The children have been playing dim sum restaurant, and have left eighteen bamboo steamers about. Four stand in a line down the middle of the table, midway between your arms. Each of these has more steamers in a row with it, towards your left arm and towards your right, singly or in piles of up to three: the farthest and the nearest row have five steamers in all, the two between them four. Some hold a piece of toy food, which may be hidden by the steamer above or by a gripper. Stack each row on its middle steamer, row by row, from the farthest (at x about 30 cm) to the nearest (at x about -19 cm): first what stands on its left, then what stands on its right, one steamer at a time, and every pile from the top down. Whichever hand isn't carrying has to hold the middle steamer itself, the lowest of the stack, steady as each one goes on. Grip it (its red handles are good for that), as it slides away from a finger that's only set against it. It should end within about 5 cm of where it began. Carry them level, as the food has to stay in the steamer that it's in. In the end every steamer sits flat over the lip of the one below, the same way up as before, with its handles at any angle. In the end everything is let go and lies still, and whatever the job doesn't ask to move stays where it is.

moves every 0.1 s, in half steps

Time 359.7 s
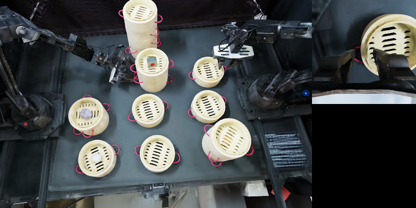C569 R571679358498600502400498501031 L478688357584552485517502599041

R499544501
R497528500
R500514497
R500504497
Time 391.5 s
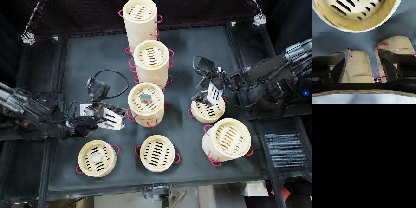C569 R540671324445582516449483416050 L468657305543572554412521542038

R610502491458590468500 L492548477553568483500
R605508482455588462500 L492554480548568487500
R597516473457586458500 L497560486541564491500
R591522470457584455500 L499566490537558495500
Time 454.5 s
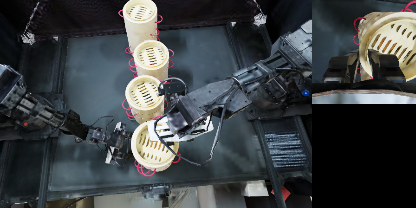C569 R511635272496600500401496484012 L483688274584552481521501598042

R497520497507500487490
R499518499504500490490
R500518497504500493490
R500516500
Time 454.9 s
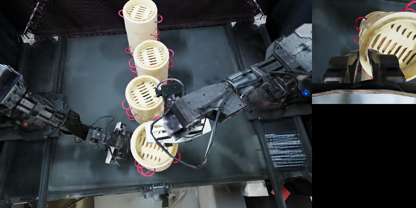C569 R511635272498600502401499484012 L483688274584552481521501598042

R500516500
R499514499
R500512497
R501508499
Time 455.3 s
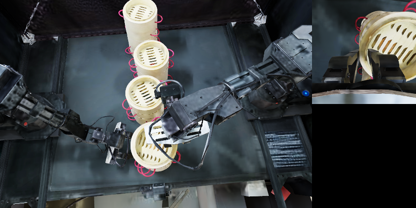C569 R511637272500600503401500484012 L483688274584552481521501598042

R500504500
R500504500
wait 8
R501504499
hold
R503500500500500500520
R501500499500500500520
R501500499500500500515
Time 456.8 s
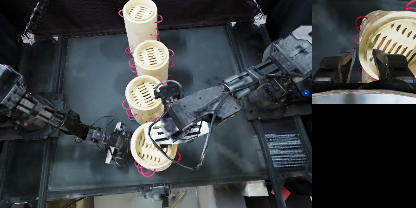C569 R511637272500600503401501484030 L483688274584552481521501598042

hold
hold
hold
R503486500500500500507 L500500500500500500520
R503470500500500500507 L499498501500500500520
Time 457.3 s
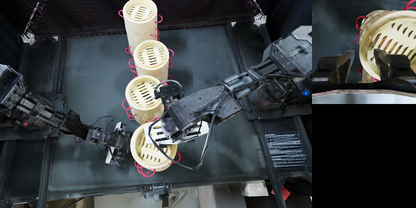C569 R511637272501600503401501485035 L483688274584552481521501598051

R500452500 L487492501500500500517
R499438499 L482484504
R526448498500500500500 L458466499503500500500
R551460501501502499500 L435454493507500502500
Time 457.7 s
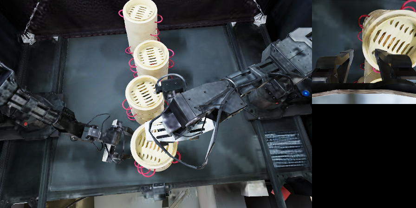C569 R513629272502600504401503486037 L479683276584551484518501598060

R581474503501500499500 L417444483507502502500
R603482506501500499500 L408442477
R610494508 L415448482499504501500
R612504509497498503500 L425456483496504501500
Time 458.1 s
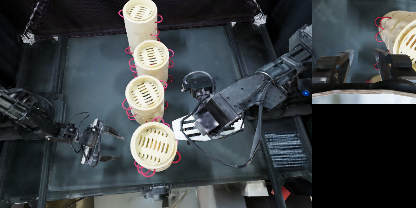C569 R528628273504600506401505486037 L467673273585551484519500598060

R597510509494496506500 L452478488
R583512509494496506500 L476496493
R551508504496498504500 L489508497
R524504502 L493510496504504504500
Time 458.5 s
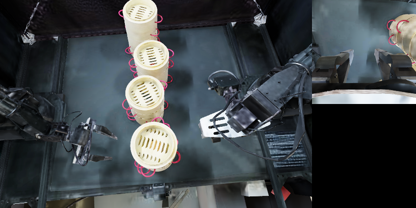C569 R543629274500600503401501485037 L461669273585550483519503598060

R507502502 L494510494504506504500
L494510494504504501500
L497506497
L497506497
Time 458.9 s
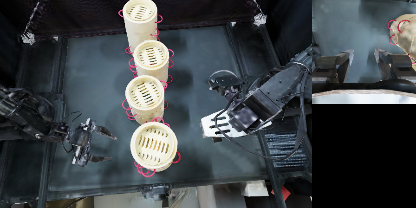C569 R543630274500600503401501485037 L461669272584551482520502598060

L499506499
L499504499
hold
hold
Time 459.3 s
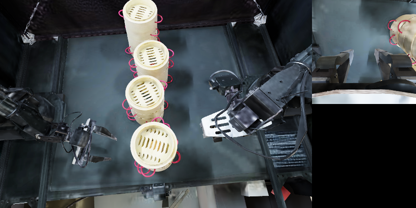C569 R543630274500600503401501485037 L461670272584551482520501598060

hold
hold
hold
hold
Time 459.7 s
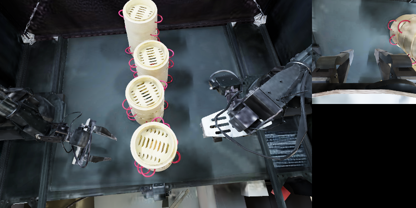C569 R543630274500600503401501485037 L461670272584551482520501598060

hold
hold
hold
hold
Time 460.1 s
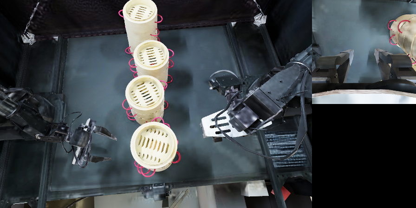C569 R543630274500600503401501485037 L461670272584551482520501598060

hold
hold
hold
hold
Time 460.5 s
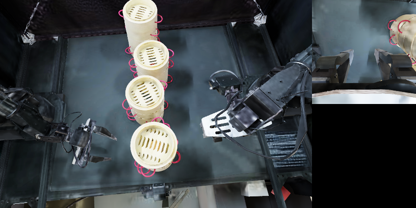C569 R543630274500600503401501485037 L461670272584551482520501598060

done
